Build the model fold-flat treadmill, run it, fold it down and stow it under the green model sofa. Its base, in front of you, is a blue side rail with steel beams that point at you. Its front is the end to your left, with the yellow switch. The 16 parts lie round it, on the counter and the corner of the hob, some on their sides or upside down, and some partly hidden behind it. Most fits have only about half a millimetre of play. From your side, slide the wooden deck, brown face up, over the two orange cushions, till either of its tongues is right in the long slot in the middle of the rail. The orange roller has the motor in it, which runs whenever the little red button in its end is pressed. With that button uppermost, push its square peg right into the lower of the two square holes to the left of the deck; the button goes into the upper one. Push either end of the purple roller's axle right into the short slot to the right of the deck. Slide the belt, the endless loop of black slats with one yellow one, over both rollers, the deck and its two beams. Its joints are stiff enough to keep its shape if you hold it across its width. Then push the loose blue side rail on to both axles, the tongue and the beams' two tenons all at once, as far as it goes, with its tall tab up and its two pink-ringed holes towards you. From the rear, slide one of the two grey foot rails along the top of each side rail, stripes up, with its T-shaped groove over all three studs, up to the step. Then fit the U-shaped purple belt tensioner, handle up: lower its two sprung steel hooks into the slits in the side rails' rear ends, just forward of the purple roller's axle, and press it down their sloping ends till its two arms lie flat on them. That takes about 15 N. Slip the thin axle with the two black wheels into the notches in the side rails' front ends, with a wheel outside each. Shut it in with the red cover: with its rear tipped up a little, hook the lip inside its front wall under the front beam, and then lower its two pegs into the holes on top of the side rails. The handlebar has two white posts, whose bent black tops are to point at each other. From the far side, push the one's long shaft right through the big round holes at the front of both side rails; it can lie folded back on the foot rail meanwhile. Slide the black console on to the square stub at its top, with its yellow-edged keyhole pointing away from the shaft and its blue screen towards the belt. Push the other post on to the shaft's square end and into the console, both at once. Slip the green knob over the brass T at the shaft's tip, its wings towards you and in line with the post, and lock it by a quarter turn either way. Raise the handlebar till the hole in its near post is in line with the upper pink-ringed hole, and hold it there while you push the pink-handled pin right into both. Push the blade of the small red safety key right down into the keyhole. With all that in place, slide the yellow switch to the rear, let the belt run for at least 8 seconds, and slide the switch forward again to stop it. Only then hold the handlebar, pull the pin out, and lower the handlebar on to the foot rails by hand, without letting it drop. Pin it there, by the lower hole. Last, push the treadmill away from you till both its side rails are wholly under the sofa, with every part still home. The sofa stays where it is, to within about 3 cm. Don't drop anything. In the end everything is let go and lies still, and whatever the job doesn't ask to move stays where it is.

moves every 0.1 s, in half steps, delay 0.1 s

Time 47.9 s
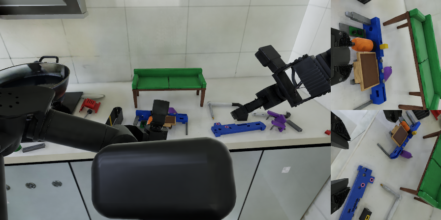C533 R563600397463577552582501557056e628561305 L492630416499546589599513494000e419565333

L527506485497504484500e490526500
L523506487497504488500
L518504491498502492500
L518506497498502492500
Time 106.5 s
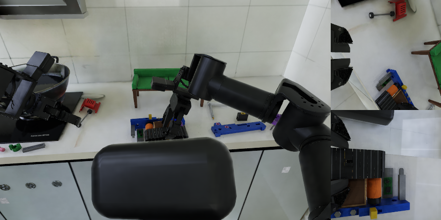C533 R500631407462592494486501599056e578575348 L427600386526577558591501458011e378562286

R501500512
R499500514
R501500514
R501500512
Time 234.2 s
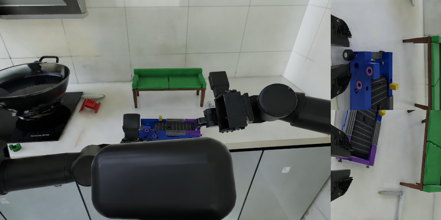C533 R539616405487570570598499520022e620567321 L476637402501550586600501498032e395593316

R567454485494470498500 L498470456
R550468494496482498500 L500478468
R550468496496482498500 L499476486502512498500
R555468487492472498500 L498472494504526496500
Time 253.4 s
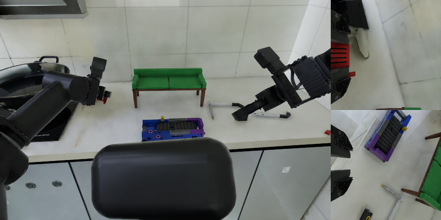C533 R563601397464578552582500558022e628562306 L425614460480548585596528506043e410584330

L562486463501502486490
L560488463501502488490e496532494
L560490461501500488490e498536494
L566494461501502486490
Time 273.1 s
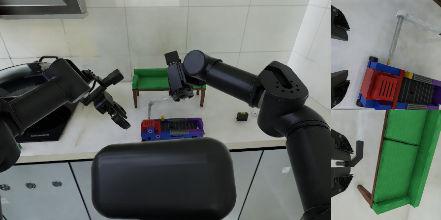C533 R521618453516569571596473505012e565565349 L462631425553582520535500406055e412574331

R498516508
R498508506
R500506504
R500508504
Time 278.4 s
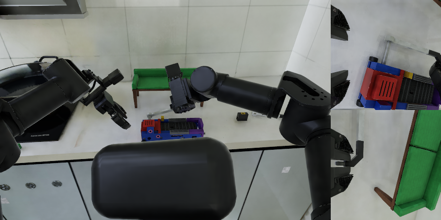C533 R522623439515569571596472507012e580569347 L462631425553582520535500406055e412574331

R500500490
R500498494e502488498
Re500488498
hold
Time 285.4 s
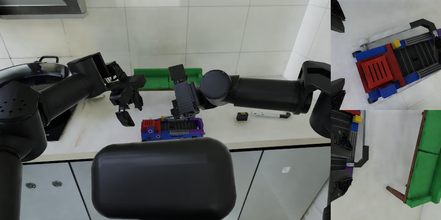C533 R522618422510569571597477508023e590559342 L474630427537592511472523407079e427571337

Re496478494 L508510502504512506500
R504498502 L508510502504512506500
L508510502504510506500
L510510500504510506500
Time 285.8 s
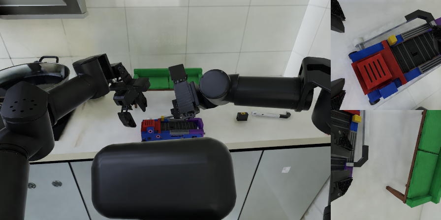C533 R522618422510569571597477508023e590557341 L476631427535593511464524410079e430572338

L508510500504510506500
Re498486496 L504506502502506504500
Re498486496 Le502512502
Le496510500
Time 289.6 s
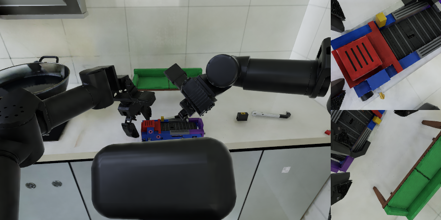C533 R527612420501569573574451545034e592547336 L479640421532594511459525412079e423575336

R534488504499472476505
R532492502499470476506
R532492502499470476505e520504491
R534492502499470476506e525508489
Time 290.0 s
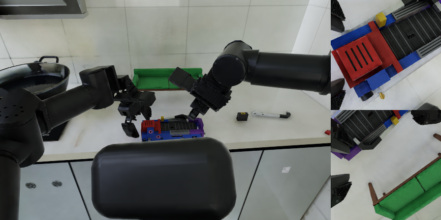C533 R534610421498569572553439559041e595545333 L479640421532594511459525412079e423575336

R532494502497470476505
R536498500497470476506
R538498502499470476505
R542504502497470476506
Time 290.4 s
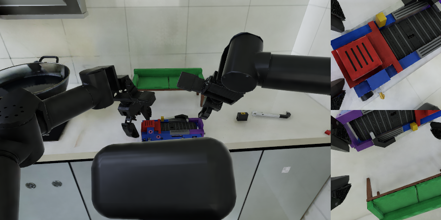C533 R541608422494570571527433569047e601544329 L479640421532594511459525412079e423575336

R542504502497470476500
R546504502499470476506
R546506504499470476505
R548508504497472476506
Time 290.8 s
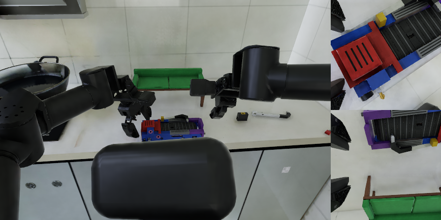C533 R548608424490572569498431572053e608543323 L479640421532594511459525412079e423575336

R548508506497472476505
R548508508497472476506e531512473
R552508511497472476500e531516477
R549508512499472478506
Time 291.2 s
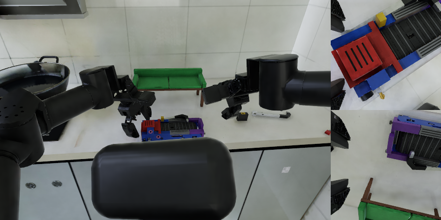C533 R557610425489575565469435570059e613543317 L479640421532594511458524412079e423575336

R551508513499472478500
R551508513499472478500
R551506515499472478500
R549508516499472478500
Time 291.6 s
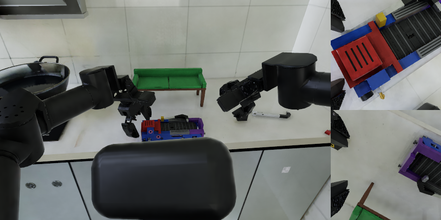C533 R565612427487578561443443560063e616545315 L479640421532594511458524412079e423575336

R549508516499472476500
R547510516499474476500
R545510516499472476500
R543512516499472476500
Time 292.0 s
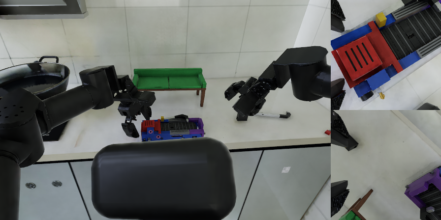C533 R573613429488580558423456545063e615545316 L479640421532594511459524412079e423575336

R543512516499472476500
R539514516497472478500
R539514516497472478500
R537514518499472476500e479506529
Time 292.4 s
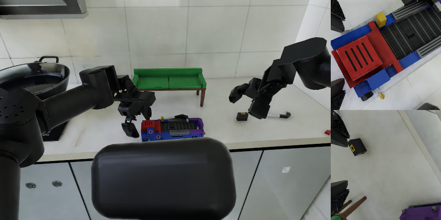C533 R580616432489583554408471526063e611544320 L479640421532594511458524412079e423575336

R535514516499472476500e477508529
R525512515499470478500
R521512517499470478500
R521514517499472478500
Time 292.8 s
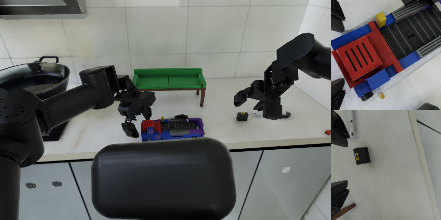C533 R586619434492585552401488504063e605544326 L479640421532594511458524412079e423575336

R519516515499474478500
R510510510499484486500
R506510508500494496500
R508512508
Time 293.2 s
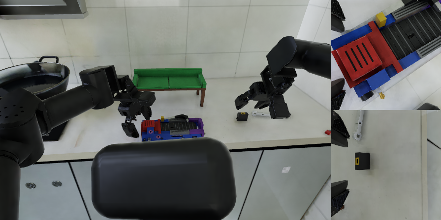C533 R588621437495586550400499491063e601544329 L479640421532594511458524412079e423575336

R508514508500498498500
R508512508
R506510508
R508512508500498498500
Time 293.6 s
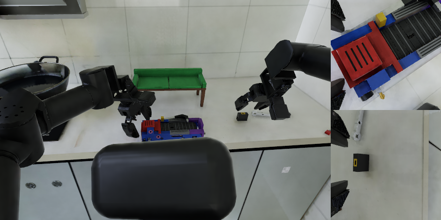C533 R589624438495586550400499490063e600545331 L479640421532594511458524412079e423575336

R506510508
R504504504
hold
hold
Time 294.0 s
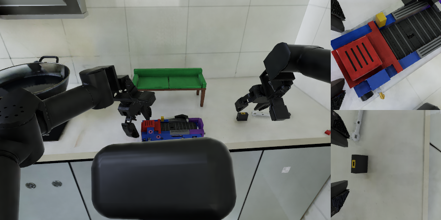C533 R590625438495586550401500489063e599547332 L479640421532594511458524412079e423575336

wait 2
R502518510500504500500
R499532516500508500500
R497534514500508500500
R497526512
R497520512
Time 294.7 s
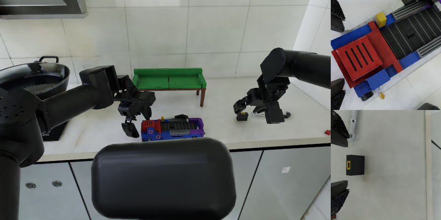C533 R590630441497586550400500494063e598549334 L479640421532594511458524412079e423575336

R495518512
R496514510
R496510508
R498508506
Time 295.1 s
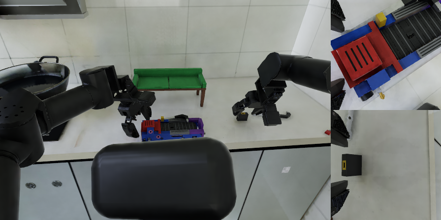C533 R590633443497586550400500494063e597551336 L479640421532594511458524412079e423575336

R498510508
R496510508
R496508506
R496504504500500500460
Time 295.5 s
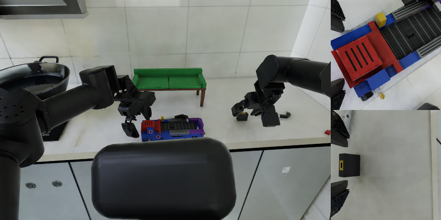C533 R590636444497586550400500494063e596552337 L479640421532594511458524412079e423575336

R496500504500500500460
R496500502500500502460
R498500500500500502460
R498500500500500500460
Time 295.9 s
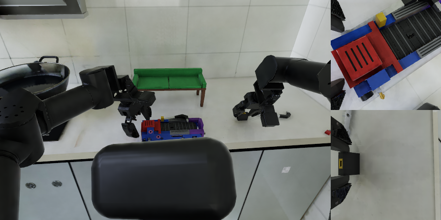C533 R590636444497586550400500494043e595552337 L479640421532594511458524412079e423575336

R498500500500500500460
hold
R496500500
R496500500
R496500500
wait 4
R498472500
R498442498
R494428500505508512490
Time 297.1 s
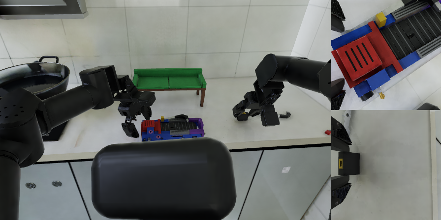C533 R589631444497587550400500494043e596551336 L479640421532594511458524412079e423575336

R490436498509514524490
R487452489509518530490
R475456487509518530490
R467458480507520530490
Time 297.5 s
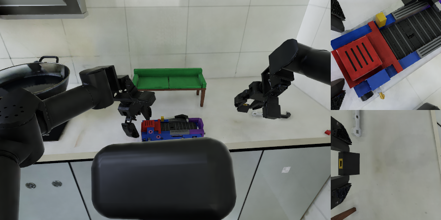C533 R586621442487582555402481506043e603548330 L479640421532594511458524412079e423575336

R463462476503520530490
R457466474501520530490
R455468474499522528490
R453472470497522528490
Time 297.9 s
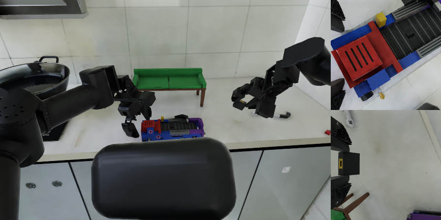C533 R578615437480579558411460523043e612549322 L479640421532594511458524412079e423575336

R450474468495522528490e538518466
R450480468491522526490e529518473
R448480467489520525490
R448486467487522525490
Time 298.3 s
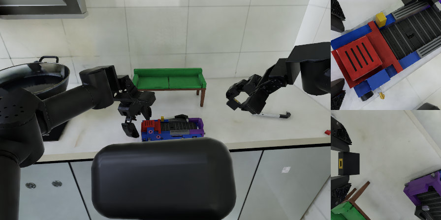C533 R569611430474578557426447540043e618551317 L479640421532594511458524412079e423575336

R451486470487522525490
R450490468485520523490
R452490468483520523490
R451492470481518523490
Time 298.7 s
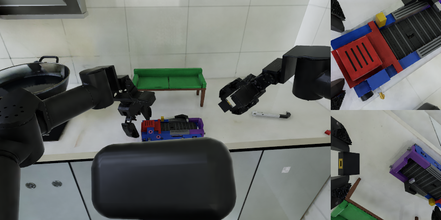C533 R559609423469580552444441558043e619551315 L479640421532594511458524412079e423575336

R453494472479518521490
R455498474479518521490
R453500472477516521490e496508510
R457504474475516521490e495510514
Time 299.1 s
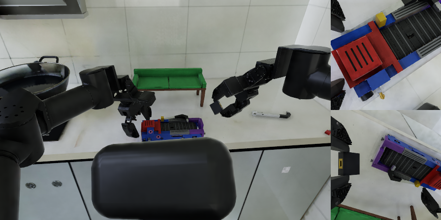C533 R549608417462582543462444574043e618551316 L479640421532594511458524412079e423575336

R455504476475514523490
R459508478473512521490
R463510482473510521490
R467510486473510521490
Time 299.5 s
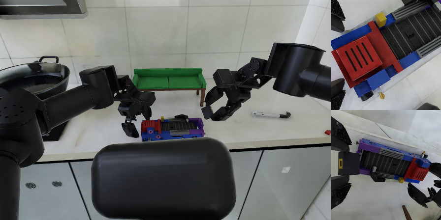C533 R540610412451582530478455587043e616552320 L479640421532594511458524412079e423575336

R469514486471512521490
R470514491471510519490
R474516493471506519490
R478518497471504521490
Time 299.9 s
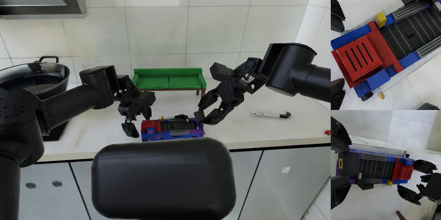C533 R533612408441579515489473596043e613554324 L479640421532594511458524412079e423575336

R480520497471504521490
R484522501469504519490
R486524503469504521490
R490528510479504513490e485538525
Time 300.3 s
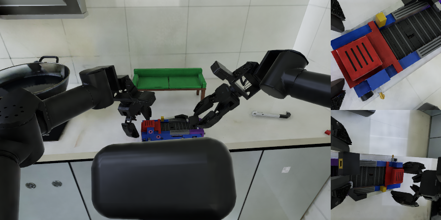C533 R528616407429570499493494600043e609558329 L479640421532594511458524412079e423575336

R495530512490502506490
R490520508494502506490
R494516508496502504490
R498514510
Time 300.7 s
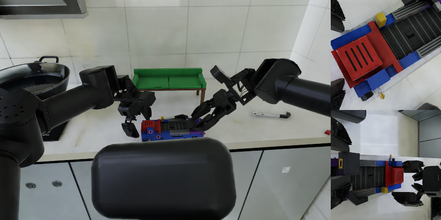C533 R527621408427568496494500600043e607563333 L479640421532594511458524412079e423575336

R500510510
R500510510
R500510510
R500510510
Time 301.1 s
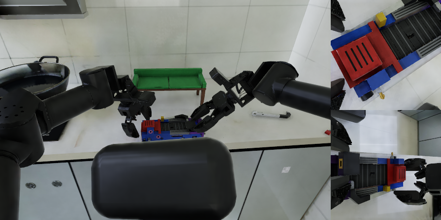C533 R526623410427568495494500600043e606564334 L479640421532594511458524412079e423575336

R502508508
R502504504
R502502502
R502502502
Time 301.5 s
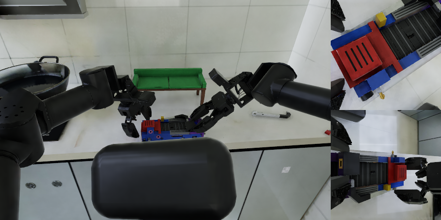C533 R526624410426568496494500600043e605565335 L479640421532594511458524412079e423575336

R502502502
R502502502
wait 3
R504500504500498500490
R506500506500496498490
R504502508
R501504512
R502504508
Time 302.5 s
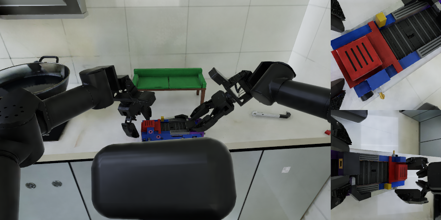C533 R527624412427568494492500600043e604565336 L479640421532594511458524412079e423575336

R502504508
R502504510
R500504510
R500504510
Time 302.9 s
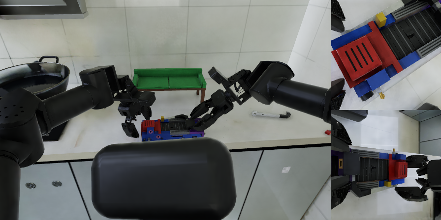C533 R527624414427568494492500600043e602566337 L479640421532594511458525412079e423575336

R501504512
R502504510
R502504510500502498490
R500500500500500500490
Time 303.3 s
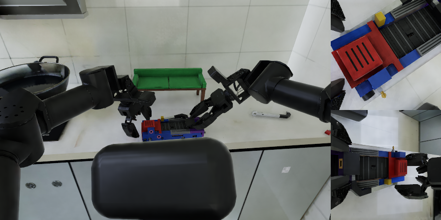C533 R527624415427568494492500600043e600566338 L479640421532594511458524412079e423575336

R500500500
hold
hold
hold
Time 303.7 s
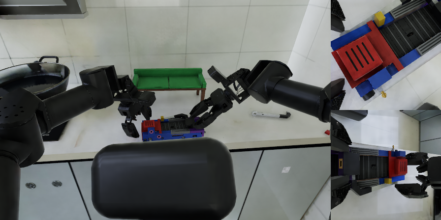C533 R527624416427568494492500600043e600566339 L479640421532594511458524412079e423575336

hold
R500500500498496500490
R502502502498494500490
R500502508
R499502512
R500502508
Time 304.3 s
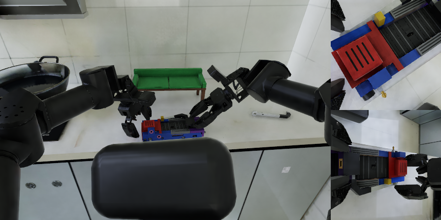C533 R527624417427568492489501599043e597567340 L479640421532594511458524412079e423575336

R500502510
R499502512
R500502508
hold
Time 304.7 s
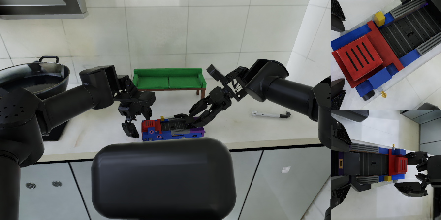C533 R526624418427568492489501599043e596568341 L479640421532594511458524412079e423575336

hold
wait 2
R500502500500500500514
R500500500500500500514
R500500500500500500511
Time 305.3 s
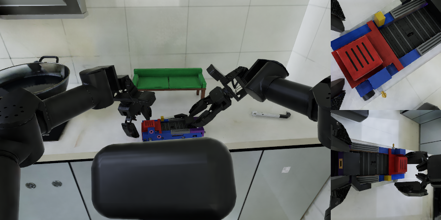C533 R527624418427568492489501599050e595568341 L479640421532594511458524412079e423575336

R500498502500500500506
hold
hold
hold
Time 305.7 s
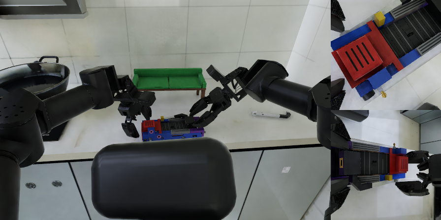C533 R527625419427568492490501599055e595568341 L479640421532594511458524412079e423575336

hold
R510486498
R522476501
R536464504
R544458504
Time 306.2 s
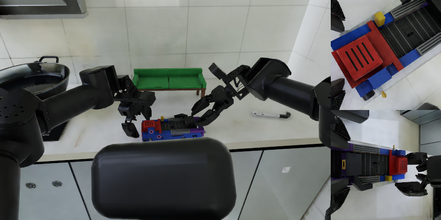C533 R530621418427568491489502599055e597566340 L479640421532594511458524412079e423575336

R542462508502514500500
R538470510504524500500
R530480501504530500500
R524484499504536500500
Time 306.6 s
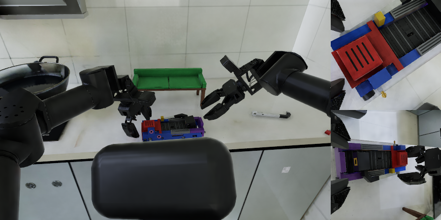C533 R539615421427568504505499600055e604563335 L479640421532594511458524412079e423575336

R524486497502536502500
R524488499502534502500
R526492503504536500505
R528490503504536500505e540510460
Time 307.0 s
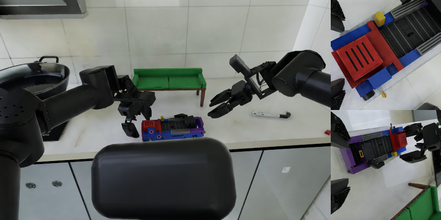C533 R545614422431567526533497594056e614561326 L479640421532594511458524412079e423575336

R530490501504534500505e536514464
R528488505504534502500
R530494505504536502500
R534492508504536502500
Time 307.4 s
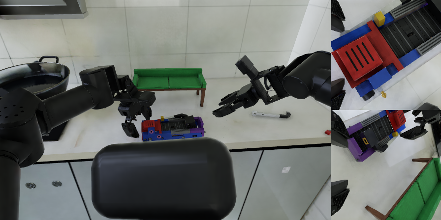C533 R552613425441566546558495581060e621563319 L479640421532594511458524412079e423575336

R536494508504536500500
R538492510504536500500
R538494510504536500500
R541496512504536500500
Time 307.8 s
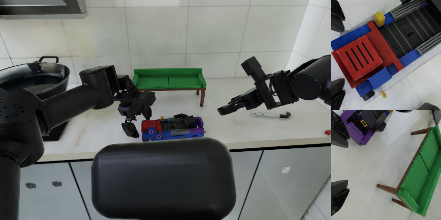C533 R561612427456565562578494562061e624564315 L479640421532594511458524412079e423575336

R540498510504536502506
R542502510504536502506e510520490
R541504512504536500506
R541502512504536500500
